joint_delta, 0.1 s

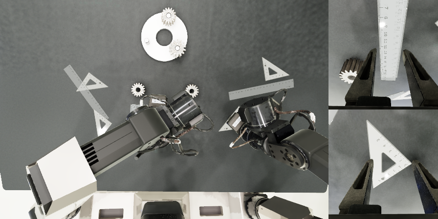R joints 25 87 -53 29 -14 59, 248 -236 13, 1 0 -100, -59 -81 -1, 54. L joints -58 124 -117 66 23 41, 289 22 39, 2 3 -100, -100 8 -2, 38. Camera 380 -3 563, -16 1 -99, 1 -100 -1

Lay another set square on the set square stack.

R500500500500500500487 L496460524514499549501
